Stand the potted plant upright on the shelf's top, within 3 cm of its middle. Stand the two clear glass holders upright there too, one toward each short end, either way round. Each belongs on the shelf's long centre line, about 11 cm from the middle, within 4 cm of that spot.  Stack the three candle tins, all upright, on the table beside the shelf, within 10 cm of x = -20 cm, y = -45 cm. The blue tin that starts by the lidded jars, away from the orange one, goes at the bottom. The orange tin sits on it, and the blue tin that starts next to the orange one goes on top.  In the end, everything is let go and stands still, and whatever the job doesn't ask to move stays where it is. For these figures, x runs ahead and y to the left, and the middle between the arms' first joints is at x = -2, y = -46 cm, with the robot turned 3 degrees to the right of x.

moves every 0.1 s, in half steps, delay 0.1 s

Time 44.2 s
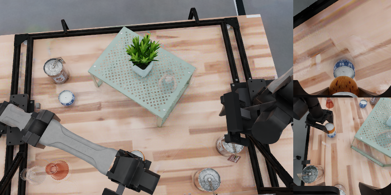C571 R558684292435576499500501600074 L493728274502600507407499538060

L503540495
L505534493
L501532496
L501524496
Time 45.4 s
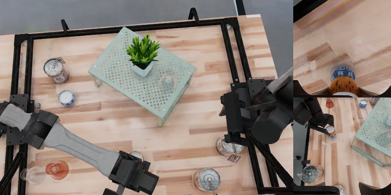C571 R558684292435576499500501600074 L493734273503600507408500538060

hold
hold
L500502498498498500514
L500502498498498500514
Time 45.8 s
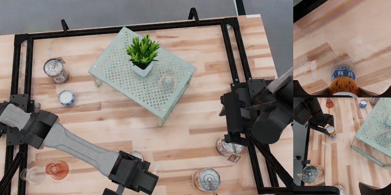C571 R558684292435576499500501600074 L493734273503600507408500538062

L500502498498498500511
hold
hold
hold
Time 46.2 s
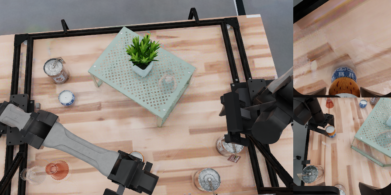C571 R558684292435576499500501600074 L493734273504600507407501538074

hold
L498478500
L496456499
L493432497
L491414498
L462430521499492504500
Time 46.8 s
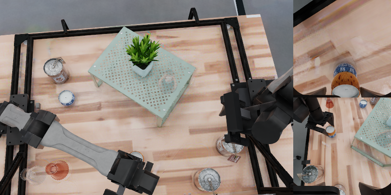C571 R558684292435576499500501600074 L494727273506600506407503537074

L432448544498484509500
L392466577492466512500
L385462591485452505500
L392462604476436495500
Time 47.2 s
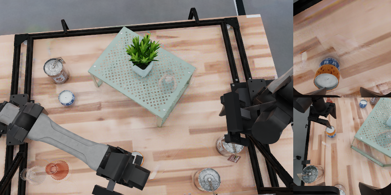C571 R558684292435576499500501600074 L477723282494600507404493526074

L404464603473426488500
L407476597471420482500
L406484591471416482500
L405490589471414480500
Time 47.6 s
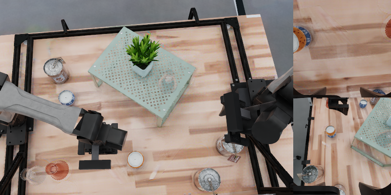C571 R558684292435576499500501600074 L457720301496600495401496487074

L406492591470414478500
L406494593472416476500
L404494593476420475500
L402498594480428476500
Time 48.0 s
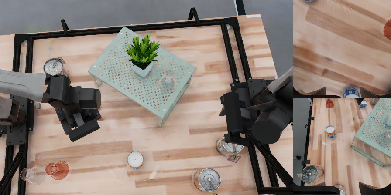C571 R558684292435576499500501600074 L437719319510598484418500443074

L400500594483436477500
L409506586487450480500
L417510578490466484500
L446526545494486491500
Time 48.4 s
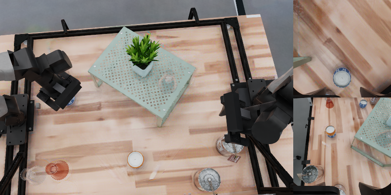C571 R558684292435576499500501600074 L421720335527595486446503416074

L472540521496500499500
L495546497497510503500
L508544500498508500500
L513530503
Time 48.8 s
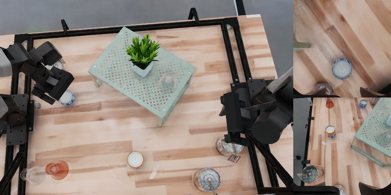C571 R558684292435576499500501600074 L416725337526595484449499414074

L511518504
L511508504502506498500
L508506500
L506506499
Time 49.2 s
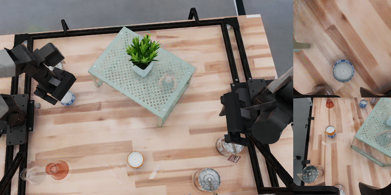C571 R558684292435576499500501600074 L417727338527595484449500414074

L503506497
L504506499
L502504500
hold
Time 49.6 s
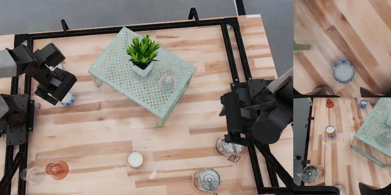C571 R558684292435576499500501600074 L418727338527595484448500415074

hold
hold
hold
L508514498502498498500
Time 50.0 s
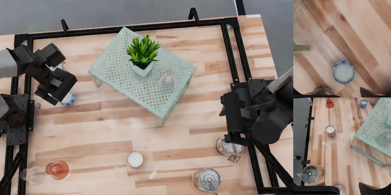C571 R558684292435576499500501600074 L418728338526595483447500415074

L518528498501496496500
L523544495
L527552494501494496500
L526546496503494495500
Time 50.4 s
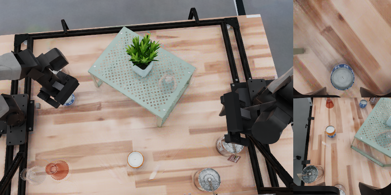C571 R558684292435576499500501600074 L419734335525595482445499416074

L524540499503494495500
L522528505503492495500
L520524506503492497500
L513516505503494497500
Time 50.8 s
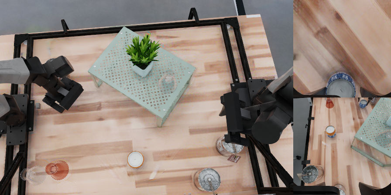C571 R558684292435576499500501600074 L421741334526595482445499417074

L509514502502494500500
L503508503502494500500
L503504505502494500500
L501500506502494500500
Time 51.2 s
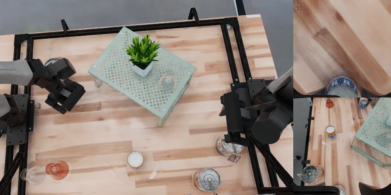C571 R558684292435576499500501600074 L422743334526595482445499417074

L501498504502494502500
L499498504500494502495
L499498504500494502495
L499500504502494502492
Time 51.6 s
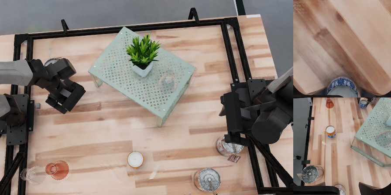C571 R558684292435576499500501600074 L422743334527595482445499416066

L499498504502496502492
L499498506502496502492
L499498504502498502492
L499498504502500502495
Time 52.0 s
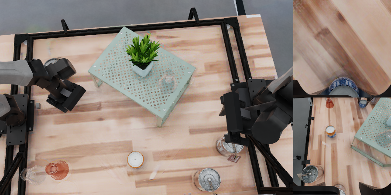C571 R558684292435576499500501600074 L422743334527595482447499415060

L499498504502500500495
L500498502500500500506
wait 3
L500484502500500500504
L500470502
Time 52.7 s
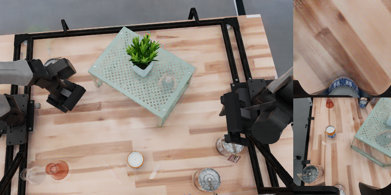C571 R558684292435576499500501600074 L422743334527595482447499415060

L507440494
L518412488
L546392459501496496500
L564388428498492498500
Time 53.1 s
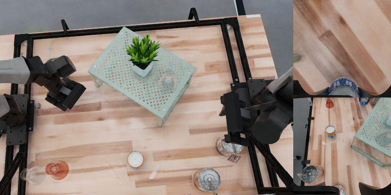C571 R558684292435576499500501600074 L426733333527595484446501416060

L572402402494488501500
L575414395493480504500
L575430397494474508500
L579440396494472510500
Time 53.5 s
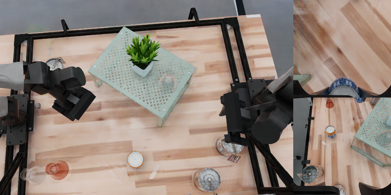C571 R558684292435576499500501600074 L441718317530594483446502416060

L584446399494470510500
L588448398495470507500
L590454400495472505500
L590458398497474505500
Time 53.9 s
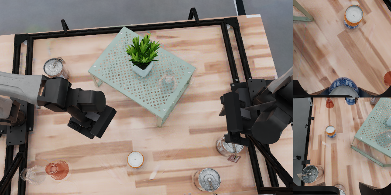C571 R558684292435576499500501600074 L458710300530594484453500412060

L592468398497476505500
L594474397497478507500
L588492407499480506500
L580508417500482508500
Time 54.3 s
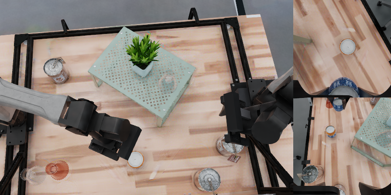C571 R558684292435576499500501600074 L477706282532594486460499408060

L553534445500486508500
L538552467500490508500
L519552485502494508500
L524542487
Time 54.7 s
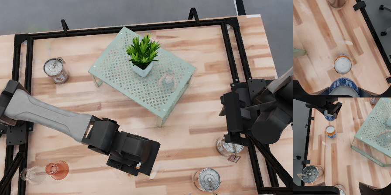C571 R558684292435576499500501600074 L484714276528595489465499406060

L524518487
L524500487496500493500
L523490485494500491500
L521490485494500491500
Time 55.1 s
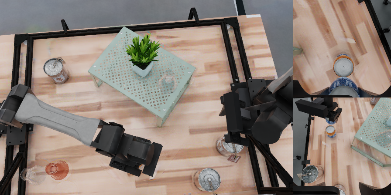C571 R558684292435576499500501600074 L485717276526596490466499406060

L519490485494500493500
L519490485494500493500
L516492488497500495500
L508500490
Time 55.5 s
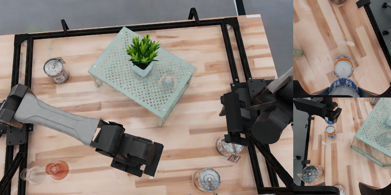C571 R558684292435576499500501600074 L487715275529595489466499406060

L501506494
L497506495
L497504497
hold
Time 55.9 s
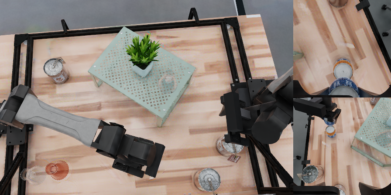C571 R558684292435576499500501600074 L488716275529595489466499406060

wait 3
L510506498
L519512494500500498500
L527524492
L529534492
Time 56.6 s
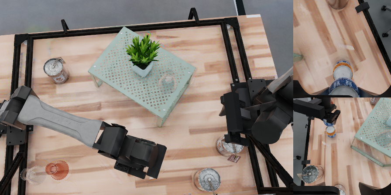C571 R558684292435576499500501600074 L490717274530595488466499406060

L523536493
L518534496
L510526498
L506524499
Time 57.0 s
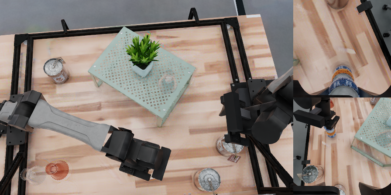C571 R558684292435576499500501600074 L493722273530595488466499406060

L498528502
L491532504
L485532505501500506500
L485526505502500508500
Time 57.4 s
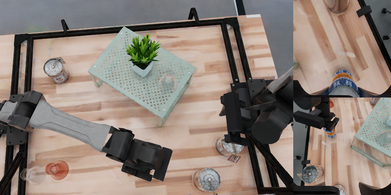C571 R558684292435576499500501600074 L494723272531594488466499406060

L489520505
L489518505
L489518507
L489516507
L489516505
L489516505
L493512504
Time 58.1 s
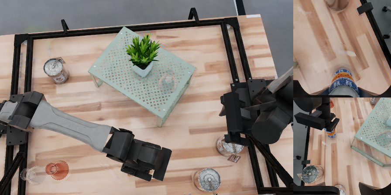C571 R558684292435576499500501600074 L493725273530595488466499406060

L497506503
hold
hold
hold
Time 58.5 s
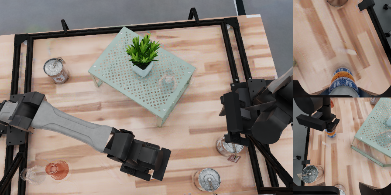C571 R558684292435576499500501600074 L493726273529595489466499406060

L500498502500500498515
L500498500500500498515
L500496500500500498511
L504492499
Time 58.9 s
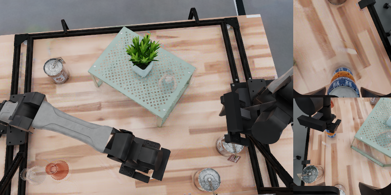C571 R558684292435576499500501600074 L492727273528595489466499406074

L504492499
L504492499
L502492500
L495472503
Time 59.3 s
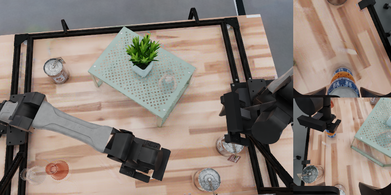C571 R558684292435576499500501600074 L492727273529595489466499406074

L489452505
L473420508500508498500
L458388513500514498500
L422376509498540492500
L393380506495566489500
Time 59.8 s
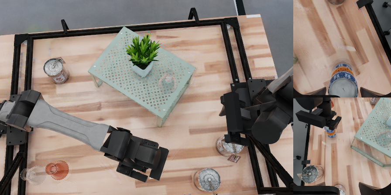C571 R558684292435576499500501600074 L489719274529595487462499408074

L369414501495588489500
L370448488493602489500
L383476479492610490500
L394488476487614489500
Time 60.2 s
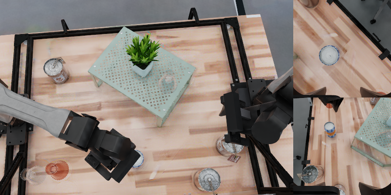C571 R558684292435576499500501600074 L467708275523594473428498431074

L403488477485616487500
L405484476481616488500
L398486476479616490495
L387490480481616496495
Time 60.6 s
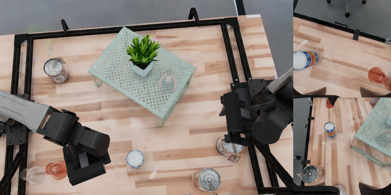C571 R558684292435576499500501600074 L454708273509590457403498477070

L373498483482618504500
L368500486483618508500
L360502486484616510500
L352504490485614514500
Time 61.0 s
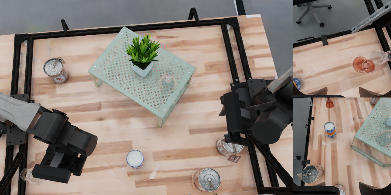C571 R558684292435576499500501600074 L438709270482586453405497531069

L342504490485610516495
L340504491485606518495
L362506486485582514500
L386506485486558509500
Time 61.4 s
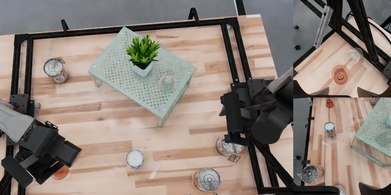C571 R558684292435576499500501600074 L417713267454581465433494574064

L423504478484532503500
L449502473484516500500
L476498475485506499500
L493496479487502497500
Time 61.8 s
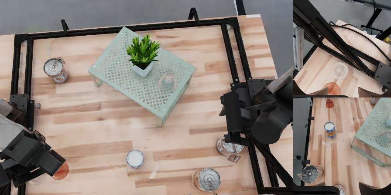C571 R558684292435576499500501600074 L406714265446578468444496583064

L501494485491500498500
L498494492
L495494495
L495494497
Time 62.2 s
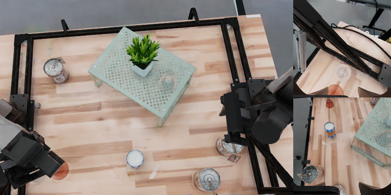C571 R558684292435576499500501600074 L406714264447577465444499583064

L496494499
L496496499
L496498501
hold
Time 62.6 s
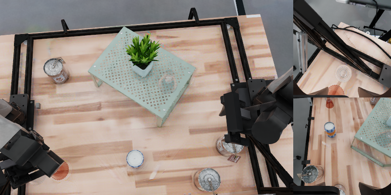C571 R558684292435576499500501600074 L406714263447577464444500583064

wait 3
L496512491500498498500
L492524481
L482538475
L481544469
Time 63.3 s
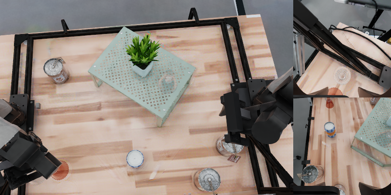C571 R558684292435576499500501600074 L403717262446577466445499584064

L483542471497496497500
L488534472495494497500
L494524475495494497500
L497520478495496497500
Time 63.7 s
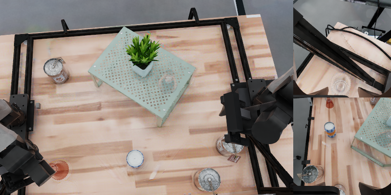C571 R558684292435576499500501600074 L398723260446577466445498584064

L498514482
L497512488
L500506492
L503502493
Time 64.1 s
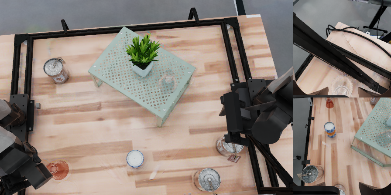C571 R558684292435576499500501600074 L397726259447577466445499584064

L503500493500498500495
L503500495500498500495
L503500497500498500492
L503500497500498500492
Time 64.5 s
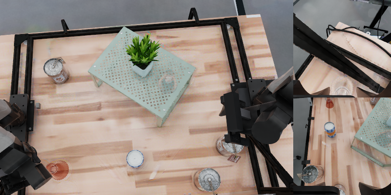C571 R558684292435576499500501600074 L397726258447577465445500583056

L503500497500498500492
L503500497500500500492
L502500498500500500492
L502500500500500500492
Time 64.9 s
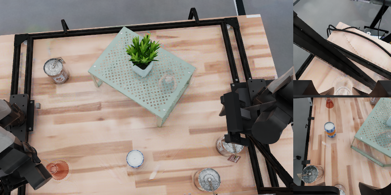C571 R558684292435576499500501600074 L397726258447577465444500583040

L502500500500500500492
L502500500500500500492
L502500500500500500495
L502500500500500500495
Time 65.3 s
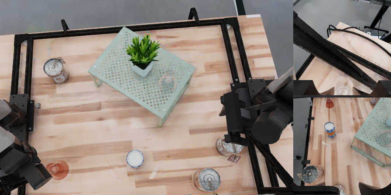C571 R558684292435576499500501600074 L397726258447577465444500583038

L502500500500500500506
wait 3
L505486493500500500504
L510474488
L516442480500498500500
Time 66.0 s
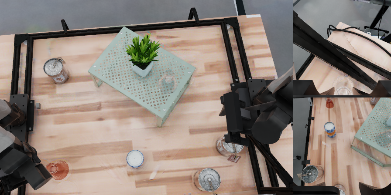C571 R558684292435576499500501600074 L398725257448577464444501583038

L517418476502494502500
L513388483503480503500
L505370495506466507500
L506356501508448510500
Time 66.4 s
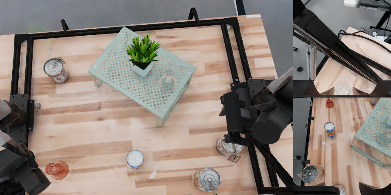C571 R558684292435576499500501600074 L404711250453578458439506579038

L513340501507434511500
L531342503507422511500
L547354510507414511500
L568380536509408512500
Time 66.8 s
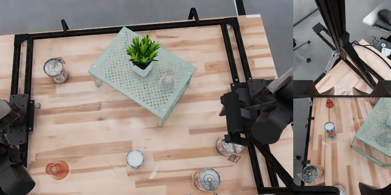C571 R558684292435576499500501600074 L410686247467575443417506556038

L578400556511406512500
L583430580511406512500
L583450594511408512500
L575472606509410512500
